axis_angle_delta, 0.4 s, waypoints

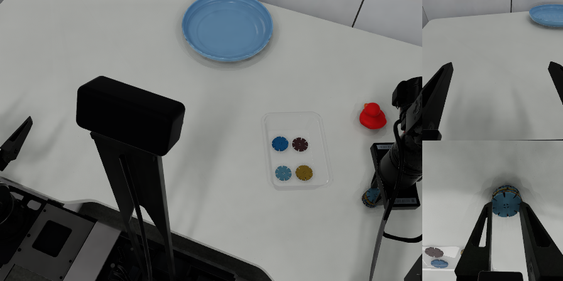R 260 -293 29, 0 0 -100, -92 -40 0, 28. L 123 325 116, 100 -3 -3, -3 -100 -6, 97. Camera -92 -132 690, 45 18 -87, 37 -93 0

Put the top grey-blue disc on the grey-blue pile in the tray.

right position: 0.0 0.7 4.1; rotation: 0.02 -0.37 0.93 0.2; gripper: 2.7
